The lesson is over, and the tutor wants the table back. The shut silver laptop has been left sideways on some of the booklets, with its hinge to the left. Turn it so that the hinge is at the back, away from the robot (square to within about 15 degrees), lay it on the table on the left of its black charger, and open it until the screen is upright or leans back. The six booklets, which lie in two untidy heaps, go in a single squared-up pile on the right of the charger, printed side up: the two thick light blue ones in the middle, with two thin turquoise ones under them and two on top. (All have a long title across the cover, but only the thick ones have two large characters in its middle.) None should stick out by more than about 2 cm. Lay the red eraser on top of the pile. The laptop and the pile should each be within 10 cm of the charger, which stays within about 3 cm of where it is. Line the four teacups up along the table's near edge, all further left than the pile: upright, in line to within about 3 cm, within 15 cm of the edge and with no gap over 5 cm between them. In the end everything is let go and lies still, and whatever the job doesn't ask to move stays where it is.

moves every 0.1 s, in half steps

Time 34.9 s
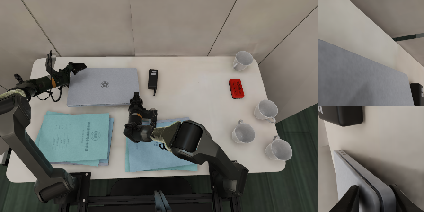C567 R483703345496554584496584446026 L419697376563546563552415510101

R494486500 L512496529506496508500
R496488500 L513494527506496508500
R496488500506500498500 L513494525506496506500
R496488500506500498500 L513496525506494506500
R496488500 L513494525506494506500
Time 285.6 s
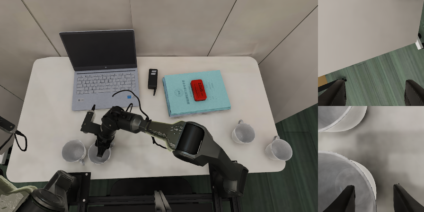C567 R454698290464592482510522597033 L357655290434566537556575466054

R508442504
R520418507500500500500
R526398509500500496500
R527394511
R561430519498514496500
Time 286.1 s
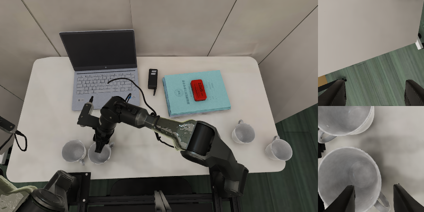C567 R458681291464592482510523597033 L357655290434566537556575466054

R591466527498526496500
R632492543498544498500
R655502554500554500500
R669502561502560502500
R671500563502562502500
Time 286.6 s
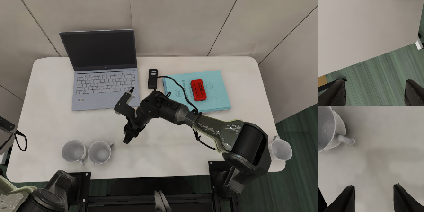C567 R488677299462592493541524588033 L357655290434566537556575466054

R673500561502562502500
R673500561500562500500
R675502559500560500505
R677504558500560500505
R677504556500560500500
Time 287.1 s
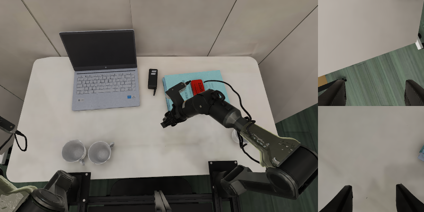C567 R525676312463592510576524561038 L357655290434566537556575466054

R677504554500560500500
R674504543500558500500
R671504529498558500500
R666504509496560500500
R663506495494562500500
